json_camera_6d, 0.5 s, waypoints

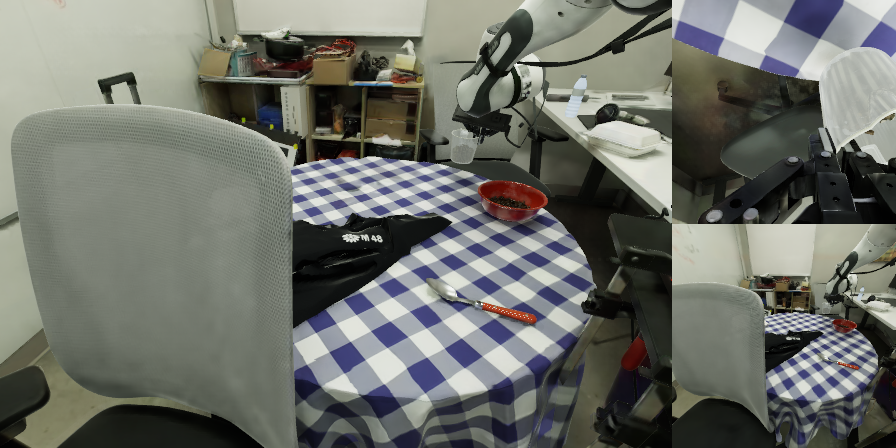R 424 -251 1051, 18 51 84, -85 -36 40, 6. Camera 470, 0 -85 -53
{"arm": {"position": [0.424, -0.251, 1.051], "rotation": [-0.502, 0.781, -0.370, -0.846, -0.356, 0.397], "gripper": 0.006}}

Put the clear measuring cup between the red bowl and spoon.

{"arm": {"position": [0.415, -0.232, 0.946], "rotation": [-0.561, 0.756, -0.338, -0.802, -0.394, 0.450], "gripper": 0.000}}
